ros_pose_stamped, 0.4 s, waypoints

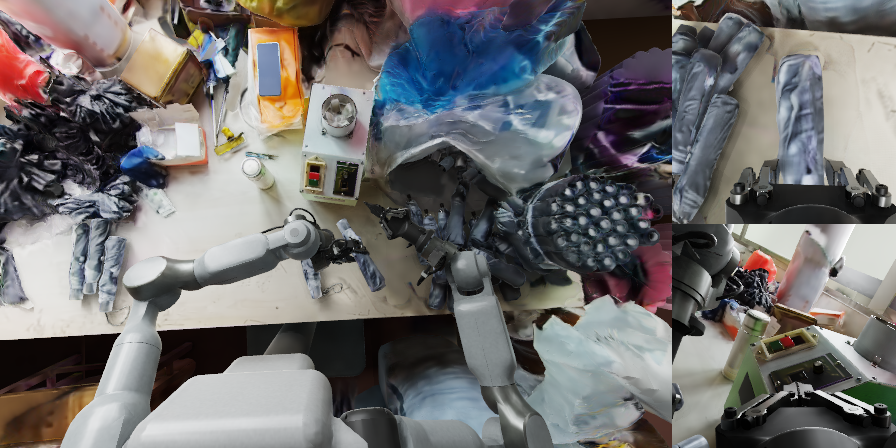R 441 -261 219, 60 76 -24, 77 -47 42, 0. L 295 -251 76, -22 -59 -78, -43 77 -47, 47. Camera 337 -177 1082, 6 0 -100, -5 -100 0
right_pose: {position: {x: 0.4415, y: -0.2607, z: 0.2194}, orientation: {x: -0.614, y: -0.494, z: -0.600, w: 0.137}}
right_gripper: {position: 0.0000}
left_pose: {position: {x: 0.2948, y: -0.2510, z: 0.0763}, orientation: {x: 0.180, y: -0.925, z: 0.287, w: 0.174}}
left_gripper: {position: 0.0469}

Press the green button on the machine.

right_pose: {position: {x: 0.4416, y: -0.2607, z: 0.2196}, orientation: {x: -0.614, y: -0.494, z: -0.600, w: 0.137}}
left_pose: {position: {x: 0.3308, y: -0.2293, z: 0.2084}, orientation: {x: 0.296, y: -0.811, z: 0.446, w: 0.238}}
left_gripper: {position: 0.0017}
